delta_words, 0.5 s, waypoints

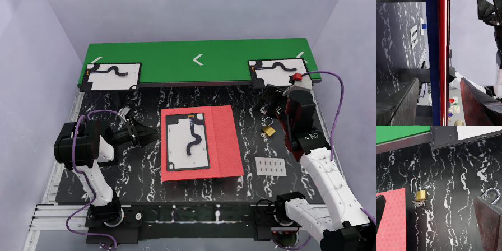R 258 685 509, -6 30 95, 95 32 -4, 90. L -152 826 461, 92 4 40, 5 -100 0, 41. Camera 952, -2 86 51, 100 3 0

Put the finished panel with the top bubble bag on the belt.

L right 48 up 4 near 29 tipnear 1 cw 10 tipright 1 close 1
